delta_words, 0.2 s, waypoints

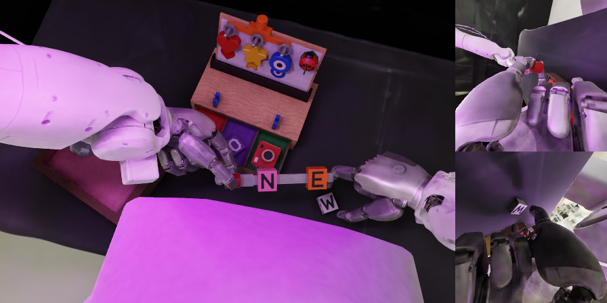R 211 751 124, -47 87 -16, 32 0 -95, 47, tips -53 -67 201, -50 -124 200, -26 -77 97, -6 -78 92, 12 -86 82. L 7 623 131, 59 42 -69, -1 86 51, 18, tips -44 83 193, -43 113 194, -27 81 95, -5 83 90, 13 89 80. Camera 794, 0 96 28, 100 0 0

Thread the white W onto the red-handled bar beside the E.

R left 4 down 16 near 2 open 2t500500500i500500500 L right 1 away 1 tipaway 0 close 18t500500500i500499500m500500500
